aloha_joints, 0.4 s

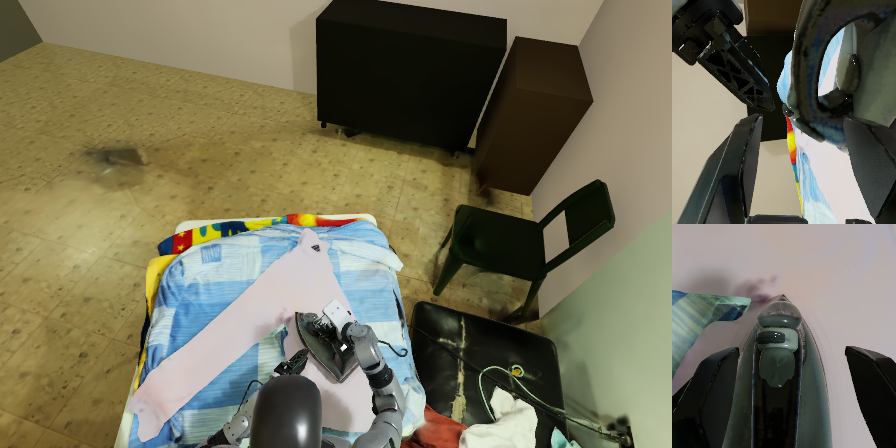R joints -54 -25 7 -18 11 81 40, 357 -56 158, 55 56 -62, 70 -72 -2, 57. L joints -14 39 -38 -40 64 14 -26, 261 1 148, 73 -64 -24, -19 15 -97, 46. Camera -48 -45 1107, 63 -4 -78, -3 -100 3
[-0.240, 0.687, -0.667, -0.701, 1.123, 0.239, -0.454, 0.56, -0.940, -0.440, 0.120, -0.312, 0.191, 1.408, 0.697, 0.70]

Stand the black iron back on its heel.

[-0.240, 0.684, -0.664, -0.700, 1.125, 0.235, -0.456, 0.57, -1.020, -0.404, 0.252, -0.211, 0.161, 1.497, 0.654, 0.71]
